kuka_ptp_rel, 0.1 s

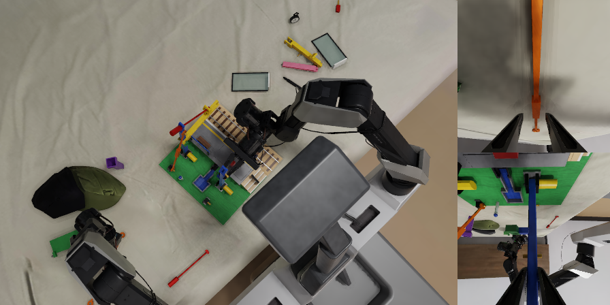R joints 32 122 -58 -36 53 136, 310 27 173, -9 96 -28, -100 -9 0, 12. L joints 8 138 -93 39 36 68, 353 486 21, -26 59 -77, -90 -43 -2, 30. Camera 207 104 1060, 15 -14 -98, -67 -74 0

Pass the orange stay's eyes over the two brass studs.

R: GRIP(0.0)
L: PTP_REL {A1 0.25, A2 0.19, A3 0.41, A4 -0.78, A5 -0.02, A6 0.26}
